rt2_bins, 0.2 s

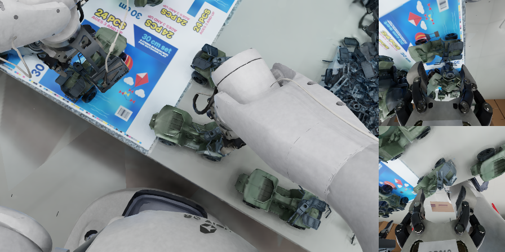R 326 8 138, 0 0 -100, -64 -77 0, 79. L 361 336 141, 2 -1 -100, -91 42 -2, 80. Camera 136 71 857, 23 0 -97, 33 -94 8

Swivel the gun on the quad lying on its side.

0 128 128 128 128 128 128 97 127 128 127 128 131 122 97
